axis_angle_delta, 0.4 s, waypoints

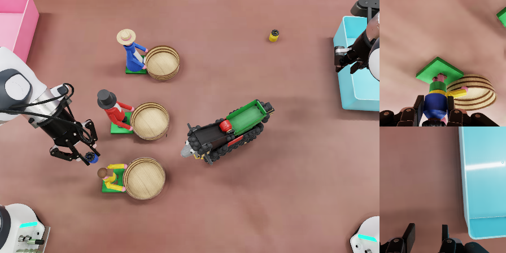R 457 -412 193, 13 -1 -99, -12 -99 0, 36. L 203 306 107, -44 -45 -78, 69 -72 3, 30. Camera -4 -1 896, 36 3 -93, 3 -100 -2

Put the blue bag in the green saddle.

right position: 0.0 0.0 0.0; rotation: 0.30 0.17 -0.94 0.1; gripper: 3.5
left position: 2.9 -10.1 13.0; rotation: 0.64 -0.76 -0.11 25.8; gripper: 0.0
